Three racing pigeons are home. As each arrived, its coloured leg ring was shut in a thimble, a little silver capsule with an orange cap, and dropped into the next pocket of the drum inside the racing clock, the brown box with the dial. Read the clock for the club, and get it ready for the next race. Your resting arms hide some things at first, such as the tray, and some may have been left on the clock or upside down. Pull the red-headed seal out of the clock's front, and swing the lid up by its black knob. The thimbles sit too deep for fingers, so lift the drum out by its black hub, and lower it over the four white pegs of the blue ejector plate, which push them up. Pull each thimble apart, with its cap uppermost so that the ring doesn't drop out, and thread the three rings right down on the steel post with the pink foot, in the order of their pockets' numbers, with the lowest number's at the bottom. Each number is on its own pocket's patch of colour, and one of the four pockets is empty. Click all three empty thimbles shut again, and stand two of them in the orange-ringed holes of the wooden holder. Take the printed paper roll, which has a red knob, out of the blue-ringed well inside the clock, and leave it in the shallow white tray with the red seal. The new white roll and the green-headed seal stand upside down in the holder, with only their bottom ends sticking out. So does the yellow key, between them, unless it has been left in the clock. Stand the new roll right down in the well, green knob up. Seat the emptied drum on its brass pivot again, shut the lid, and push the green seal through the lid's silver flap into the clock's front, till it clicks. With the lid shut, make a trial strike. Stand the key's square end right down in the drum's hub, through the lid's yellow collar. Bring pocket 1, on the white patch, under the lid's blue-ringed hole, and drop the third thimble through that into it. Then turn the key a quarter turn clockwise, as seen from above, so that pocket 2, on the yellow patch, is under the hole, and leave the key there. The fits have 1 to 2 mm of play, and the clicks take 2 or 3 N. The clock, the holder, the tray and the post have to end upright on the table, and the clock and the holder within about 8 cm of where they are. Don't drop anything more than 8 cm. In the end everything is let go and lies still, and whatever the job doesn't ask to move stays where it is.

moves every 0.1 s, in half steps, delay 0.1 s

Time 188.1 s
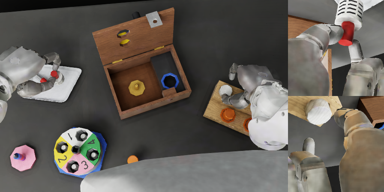C574 R556703314484598507459500409044e599587274 L444701322529595514515481597015e411603242

hold
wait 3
L499516501497500497490
L494532500494500497490
L497536497494500497490
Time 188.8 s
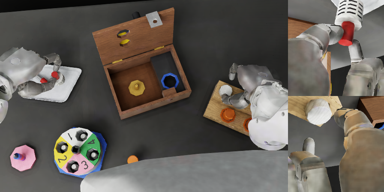C574 R556703314484598507459500409044e599587274 L443705322531594512514483597015e413607243

L499532499
L499524499
L501516499
L503508500499500499516
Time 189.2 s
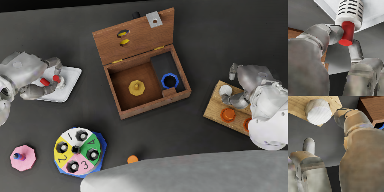C574 R556703314484598507459500409044e599587274 L443709322531594511514484598015e416610243

L503502500499500499516
L500502500500500500512
hold
hold
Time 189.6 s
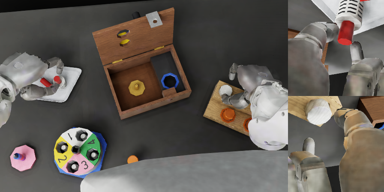C574 R556703314484598507459500409044e599588275 L443710322532594511514484598025e416610243

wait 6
R499516499 L500486500
R497532497 L500474500
R497536497e467522512 L496470501
R499534499e465518512 L497468500
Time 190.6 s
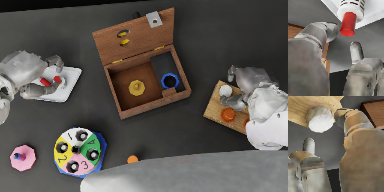C574 R556709314484598507459500409044e597591275 L444705322532594511514484598025e413607243

R496518499 L496464501
R500506497 L494460500
R500500500 L500500500
R500500500 L500500500
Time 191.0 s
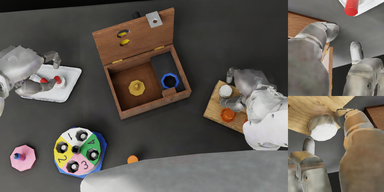C574 R556709314484598508459500409044e594592276 L443701322531594511514483598025e411603241

R499508501 L504490496
L494494503
hold
hold
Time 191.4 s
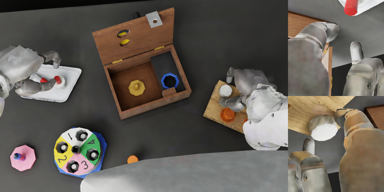C574 R556709315484598507459500409044e594592276 L444699322532594511514484598025e411603241

R500500500500500500460
R500500500500500500460
R501502499500500500473
R501502499500500500473
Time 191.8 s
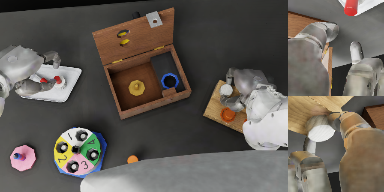C574 R556709314484598507460500409030e595591276 L444699322532594511514484598026e410602241

R500500500500500500473
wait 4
R501482499 L504476496499500496500
R501464499 L507454493496498493500
R501456504 L514426489492490483500
R501452504e487448504 L526406480486486474500
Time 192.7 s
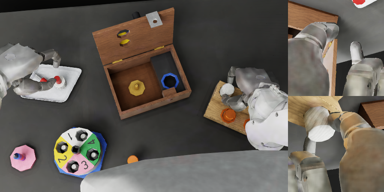C574 R557702314484598507459500409030e595585276 L448688319541591507509488599026e406598237

R500454503e480446505 L530428473481482463500
R496454504 L537458469475478454500
R493462499500502506490 L541478462474478453500
R486466497498502510490 L543484464474476453500
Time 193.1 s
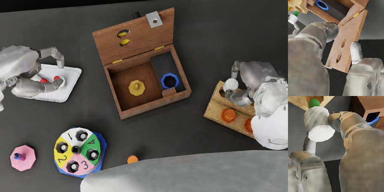C574 R556694314482598507459499409030e596578275 L455679313565576501494504600026e402595230

R465470490495504530490e531488486 L541488462472476452500
R446470482492508547490e555510477 L540488464474478453500
R439470478491508554490 L541488465474478453500
R437472475489510558490 L543486464474478453500
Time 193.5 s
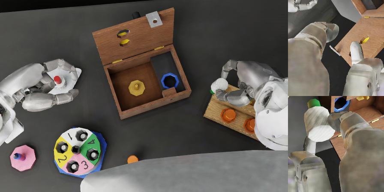C574 R544687310453588503459482411030e605579271 L465676306588547502482529594026e400599226

R438472474491510556490 L541488462474478453500
R438474474490508555490 L543488464474478453500
R438474474488508556490 L543488464474478453500
R438474474488510556490 L541488465474476453500
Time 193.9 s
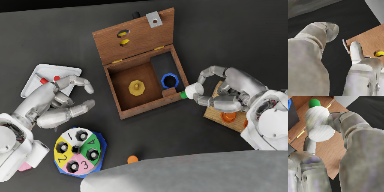C574 R527679305416555502469455416030e616593263 L476672297599510513484557580026e400603222

R437476472490510555490 L540492475481482466505
R434476472490508555490 L537494486488490476505
R435478471490508555490 L540496498493494487500e508526500
R435478471490508555490e486586474 L544498505e511526503
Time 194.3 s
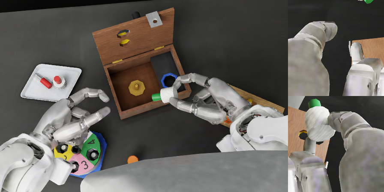C574 R513673300401515505487440421030e616608259 L484671295598496521487566574029e401607222

R445482475491506545490e486578472 L525500503
R459490478491504534490 L506500500
R477496488496502518490
R494500494
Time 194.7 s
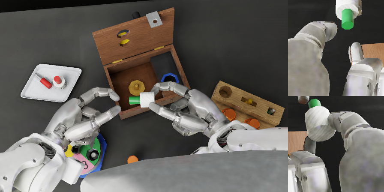C574 R505670296400494508498435424030e614618256 L487671295598496520487566574029e401609222

hold
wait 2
L516498504503496500500
L532498507506492500500
L540498506503494500500
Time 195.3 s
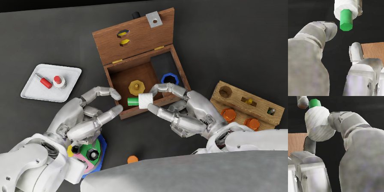C574 R505670296400494508498435424030e613618256 L490671296597496524484564575029e402611223

L538498507
L520498506
L504500501e501510493
L500500500500500500469e500508492
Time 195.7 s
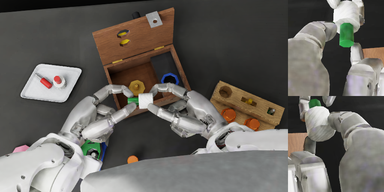C574 R505670296400494508498435424030e613618256 L494670297597496524484564575022e404613225

L500502497499500499469
L500500500500500500487
L500500500500500500487
L500500500500500500487
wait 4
R501500501500500500519
R501500501500500500519
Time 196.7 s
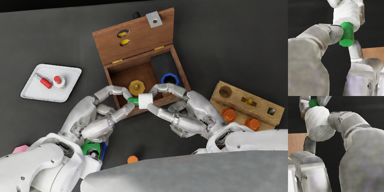C574 R506670296400494508498435424036e613618256 L494670297597496524484564575015e404614224

R500500500500500500515
R499500499
hold
hold
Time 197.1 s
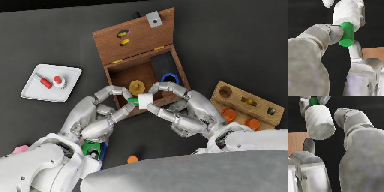C574 R506670296400494508498435424044e615617255 L494671297597496524484564575015e404614224

hold
R521502499
R544504496
R558510502506494489500
R562514506513490479500e541476471
R561520516522484468500e534474475 L507504507508508511490
